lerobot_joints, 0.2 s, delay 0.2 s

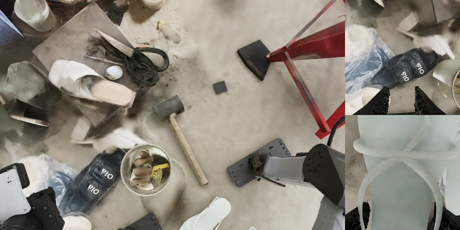R joints 127 88 69 -75 -1 22, -152 -37 125, 3 -5 -100, 97 25 1, 64. L joints 12 65 90 -91 8 16, 203 251 299, 42 -5 -91, -11 -99 1, 27. Camera 147 -1 782, 15 -9 -99, -49 -87 0
{"right_j1.pos": 127.5, "right_j2.pos": 87.6, "right_j3.pos": 69.5, "right_j4.pos": -74.9, "right_j5.pos": -0.6, "right_j6.pos": 22.5, "right_grip.pos": 69, "left_j1.pos": 11.8, "left_j2.pos": 64.9, "left_j3.pos": 89.9, "left_j4.pos": -90.9, "left_j5.pos": 8.1, "left_j6.pos": 15.9, "left_grip.pos": 29}

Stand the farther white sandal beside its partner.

{"right_j1.pos": 129.6, "right_j2.pos": 91.0, "right_j3.pos": 60.7, "right_j4.pos": -60.3, "right_j5.pos": 0.3, "right_j6.pos": 24.7, "right_grip.pos": 26, "left_j1.pos": 11.8, "left_j2.pos": 64.9, "left_j3.pos": 89.9, "left_j4.pos": -90.9, "left_j5.pos": 8.1, "left_j6.pos": 15.9, "left_grip.pos": 30}
